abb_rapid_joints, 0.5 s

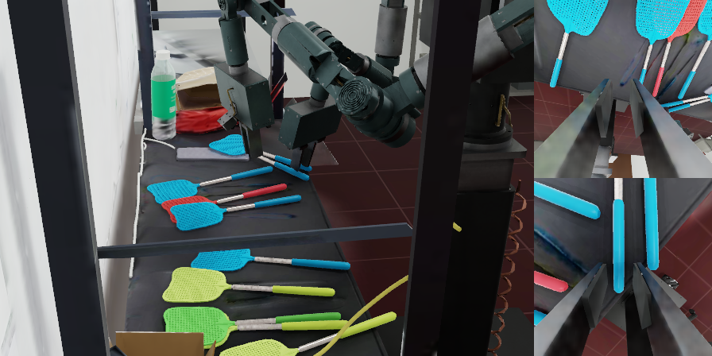R joints -88 90 56 -119 -16 118 78, 311 -204 39, 17 -20 -96, -78 -62 -1, 25. L joints -140 -108 152 -68 -47 106 -88, 440 5 166, -16 -5 -99, 31 -95 0, 17. Camera 559 1179 658, -11 -90 -42, -99 12 0
T_ROB_R: MoveAbsJ [-87.8,89.6,55.7,-119.1,-15.6,118.2,78.1], vmax, fine, tool0;
T_ROB_R: g_MoveTo 25.0;
T_ROB_L: MoveAbsJ [-140.1,-107.8,151.7,-68.2,-47.2,106.0,-88.4], vmax, fine, tool0;
T_ROB_L: g_MoveTo 17.1;

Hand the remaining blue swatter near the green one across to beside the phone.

T_ROB_R: MoveAbsJ [-84.1,89.4,54.5,-121.2,-13.8,123.3,79.4], vmax, fine, tool0;
T_ROB_R: g_MoveTo 23.8;
T_ROB_L: g_MoveTo 15.1;
